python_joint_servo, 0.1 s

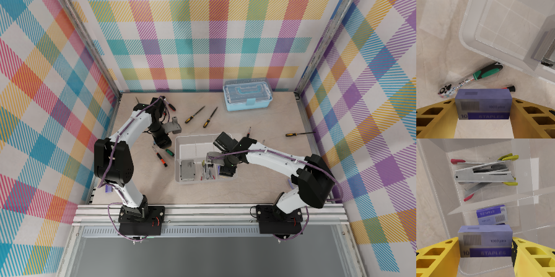R joints 51 86 60 -49 -4 -33, 189 -62 101, 10 24 -97, 99 -12 8, 50. L joints -12 99 80 -67 7 50, 318 217 120, 3 -13 -99, -89 -46 3, 50. Camera -162 6 950, 51 0 -86, 0 -100 -1
right.servo_j([0.893, 1.500, 1.040, -0.856, -0.073, -0.583])
right.gripper.move(0.050)
left.servo_j([-0.210, 1.732, 1.393, -1.167, 0.122, 0.870])
left.gripper.move(0.050)

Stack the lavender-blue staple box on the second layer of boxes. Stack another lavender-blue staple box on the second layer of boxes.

right.servo_j([0.811, 1.497, 1.030, -0.798, -0.165, -0.856])
right.gripper.move(0.039)
left.servo_j([-0.375, 1.706, 1.326, -1.063, 0.155, 1.036])
left.gripper.move(0.039)
